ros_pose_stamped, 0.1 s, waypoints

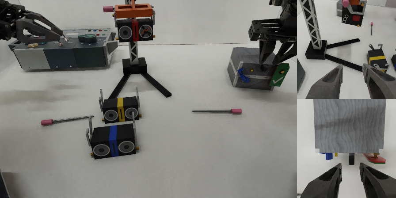R 326 -308 105, 30 -4 -95, -16 -99 0, 26. L 332 233 177, 15 -92 -36, -99 -16 0, 29. Camera -108 0 315, 79 2 -61, 1 -100 -2
right_pose: {position: {x: 0.3263, y: -0.3076, z: 0.1045}, orientation: {x: 0.985, y: -0.081, z: 0.151, w: 0.010}}
right_gripper: {position: 0.0258}
left_pose: {position: {x: 0.3323, y: 0.2329, z: 0.1770}, orientation: {x: 0.629, y: -0.535, z: 0.432, w: 0.364}}
left_gripper: {position: 0.0289}

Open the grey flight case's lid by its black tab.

right_pose: {position: {x: 0.3323, y: -0.3108, z: 0.0816}, orientation: {x: 0.984, y: -0.091, z: 0.155, w: 0.007}}
right_gripper: {position: 0.0074}
left_pose: {position: {x: 0.3318, y: 0.2329, z: 0.1772}, orientation: {x: 0.625, y: -0.538, z: 0.433, w: 0.365}}
left_gripper: {position: 0.0297}
